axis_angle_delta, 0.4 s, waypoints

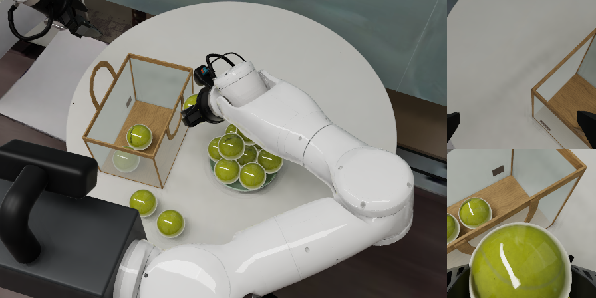R 461 -62 235, 35 48 -81, 81 -58 0, 63. L 582 239 307, 42 -42 -81, -71 -70 0, 87. Camera -200 -302 1165, 52 14 -84, 27 -96 1

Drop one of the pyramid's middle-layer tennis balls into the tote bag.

right position: -0.9 9.3 0.0; rotation: 0.02 0.00 1.00 1.0; gripper: 2.2
left position: 0.0 0.0 0.0; rotation: -0.95 -0.20 0.24 0.1; gripper: 8.8
